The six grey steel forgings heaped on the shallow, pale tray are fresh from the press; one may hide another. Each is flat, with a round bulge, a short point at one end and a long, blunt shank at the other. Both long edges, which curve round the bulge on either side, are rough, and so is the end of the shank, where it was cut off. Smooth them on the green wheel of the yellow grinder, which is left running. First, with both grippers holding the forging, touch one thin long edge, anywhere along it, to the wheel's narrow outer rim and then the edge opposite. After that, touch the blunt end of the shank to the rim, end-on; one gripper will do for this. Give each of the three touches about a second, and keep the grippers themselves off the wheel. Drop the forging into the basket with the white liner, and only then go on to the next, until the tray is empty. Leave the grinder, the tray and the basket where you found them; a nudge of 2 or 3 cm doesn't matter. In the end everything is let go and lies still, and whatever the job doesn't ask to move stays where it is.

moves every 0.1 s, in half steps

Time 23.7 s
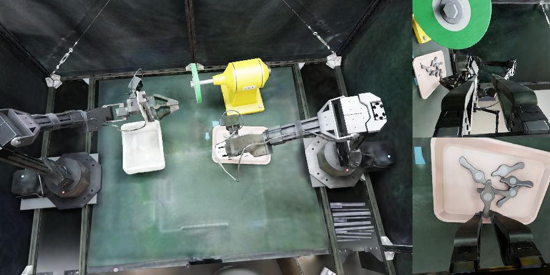C571 R525751322508598520597488519012 L476708349599501517501400504024

R459438528490458501490 L500514498
R459438530490458503490 L500514496
R457438532489458505490 L500512496
R457438532491460505490 L500514496500500504500
R457438534491460505490 L502512496
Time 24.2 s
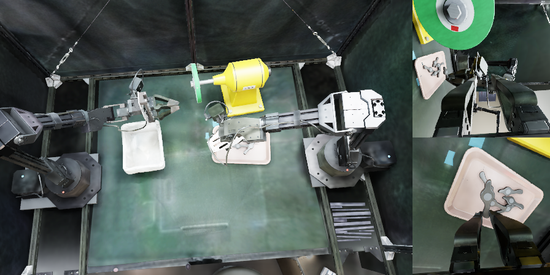C571 R519743329506599514585487552012 L476709349598502517501400504024

R457438534491458505490 L502514496
R457442534491458505490 L504512496
R457444534491458505490 L505512494
R459450534492458503490 L507510493
R459450534492458503490 L507510493
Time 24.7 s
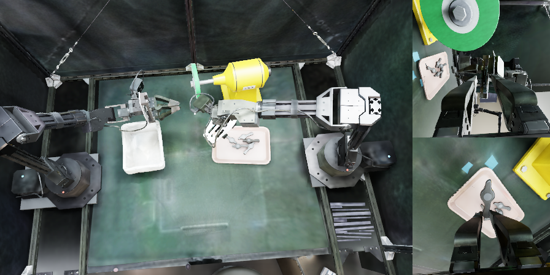C571 R513734336504600509562491578012 L477711350598503518502400504024

R461448535492458503490 L507510493
R461448535493458505490 L509508495
R459448534493458507490 L509506495500500502500
R459448532493456507490 L511504493
R461448533493456507490 L511502495
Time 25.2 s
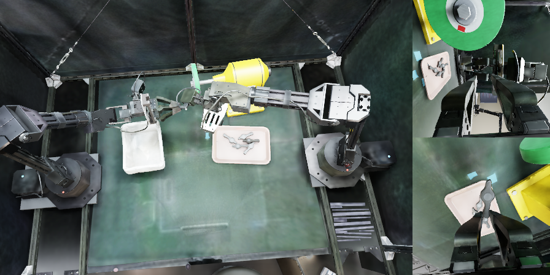C571 R508728342502600504534496594012 L477713350598504518503400505024

R463448533493460507490 L511502495
R472458522495474508490 L510500499
R476462520495474508490 L510498499
R474464516495470508490 L510498499
R476466516495472508490 L512496497
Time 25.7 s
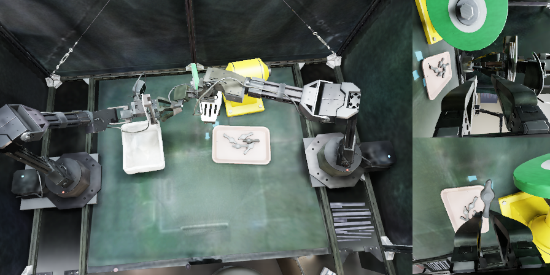C571 R504723347501600499509501600012 L478714350598504519503400506024

R479466514495474510490 L512496497
R479466512495474510490 L510496497
R481466512497472510490 L510496497502502500500
R483470508497482510490 L510496497
R483472508497478510490 L512496497
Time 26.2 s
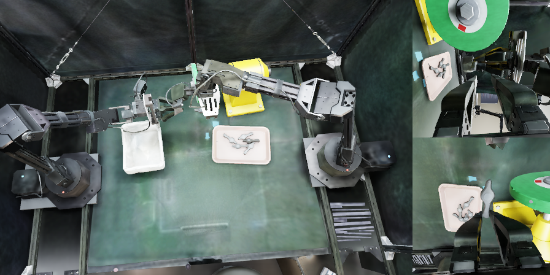C571 R501720350500600495488505599012 L479714350598505519504400505024

R481470510497470510490 L512498497
R483470508497472510490 L510498497
R486472505497486510490 L508498497
R488476503499496508490 L508496497
R490478503499498508490 L508494497
